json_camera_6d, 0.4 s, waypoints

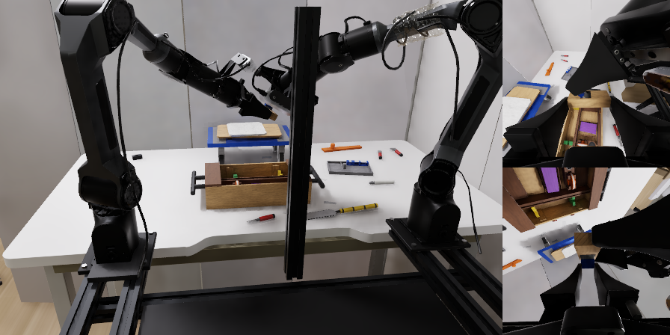R 49 -166 916, -51 27 82, -84 -37 -40, 20. L 26 -141 902, 84 38 39, 24 39 -89, 67. Camera 475, 0 -92 -40
{"right": {"position": [0.049, -0.166, 0.916], "rotation": [-0.193, 0.891, -0.412, -0.841, -0.366, -0.398], "gripper": 0.020}, "left": {"position": [0.026, -0.141, 0.902], "rotation": [0.486, -0.841, -0.239, 0.237, 0.390, -0.890], "gripper": 0.067}}

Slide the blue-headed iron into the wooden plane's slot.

{"right": {"position": [0.050, -0.167, 0.916], "rotation": [-0.195, 0.890, -0.411, -0.842, -0.367, -0.395], "gripper": 0.033}, "left": {"position": [0.027, -0.141, 0.899], "rotation": [0.483, -0.842, -0.241, 0.242, 0.393, -0.887], "gripper": 0.027}}
